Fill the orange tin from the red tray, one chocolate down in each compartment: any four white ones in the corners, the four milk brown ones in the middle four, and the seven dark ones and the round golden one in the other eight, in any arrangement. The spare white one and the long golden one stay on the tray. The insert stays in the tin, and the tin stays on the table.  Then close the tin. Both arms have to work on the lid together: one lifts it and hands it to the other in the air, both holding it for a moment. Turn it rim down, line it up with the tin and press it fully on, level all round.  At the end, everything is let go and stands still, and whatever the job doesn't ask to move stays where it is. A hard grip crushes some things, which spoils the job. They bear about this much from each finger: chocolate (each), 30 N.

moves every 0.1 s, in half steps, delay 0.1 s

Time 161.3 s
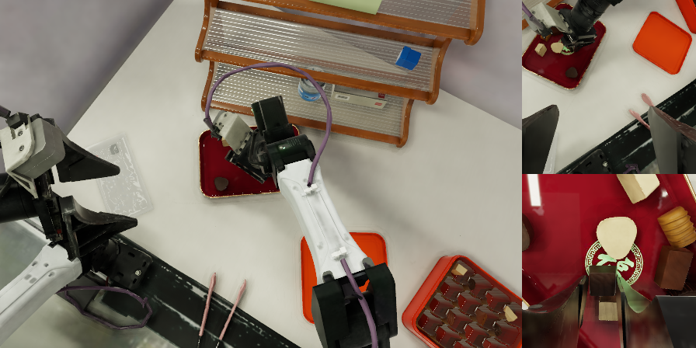C574 R497688309455586525546499589026 L458613278584544532545476414087

R496470500
R494458501
R492436502
R492418507
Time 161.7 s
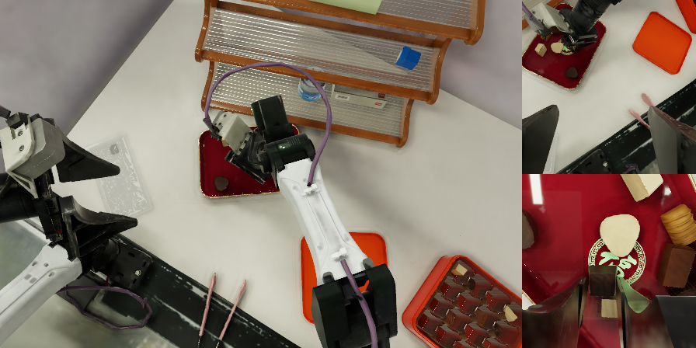C574 R497687308455586524546500589026 L458613278584544532545476414087

R500406504
R510404497500504500500
R526416485496508498500
R539424476496510498500
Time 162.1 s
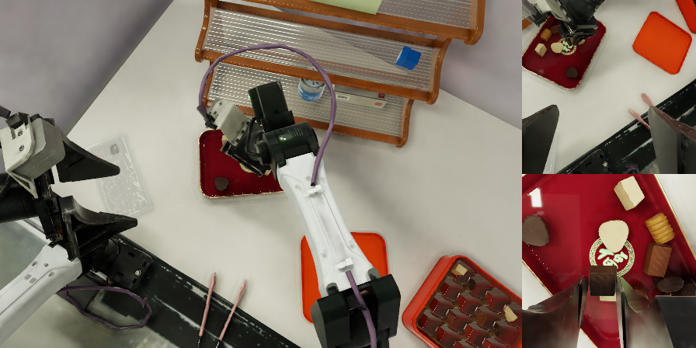C574 R496677309454585525546498589026 L458613278584544532545476414087

R552428471498514497500
R560424471502516496500
R569430470502520496500
R573442475502522496500
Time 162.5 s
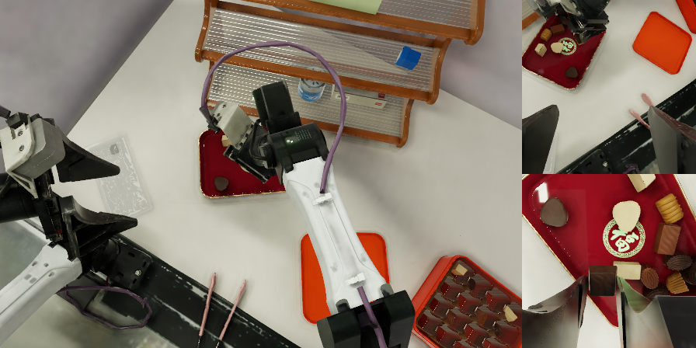C574 R499671304456587523548501588026 L458613278584544532545476414087

R576458475501526495500
R575468478501528495500
R575474478503532493500
R577472481504534495500
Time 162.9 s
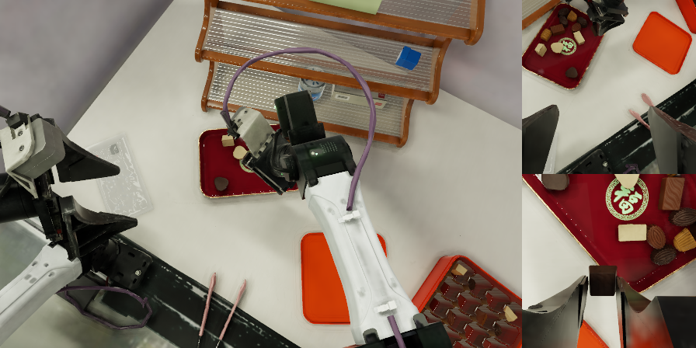C574 R508668297459588523556504583026 L458613278584544532545476414087

R581474479506536494500
R584472480506538494500
R589476477505540492500
R592476475502542492500
